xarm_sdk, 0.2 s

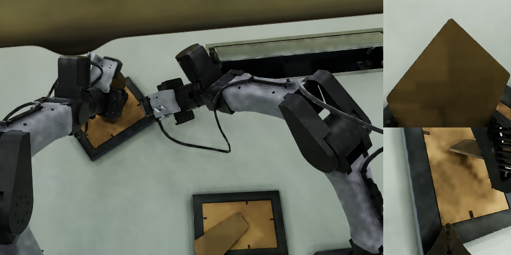R 404 90 26, 13 77 -63, 86 22 45, 0. L 446 175 46, 56 -35 -75, -45 -89 8, 52. Camera -44 51 855, 43 -5 -90, -12 -99 0
right.set_servo_cartesian([404.0, 90.2, 26.2, 144.2, -39.5, 129.2])
right.set_gripper_position(0)
left.set_servo_cartesian([446.4, 175.3, 45.7, 173.9, -40.8, -22.9])
left.set_gripper_position(470)

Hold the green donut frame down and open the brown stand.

right.set_servo_cartesian([401.2, 86.9, 18.5, 146.9, -39.3, 127.0])
left.set_servo_cartesian([443.0, 177.8, 52.2, 172.2, -44.7, -21.7])
left.set_gripper_position(409)
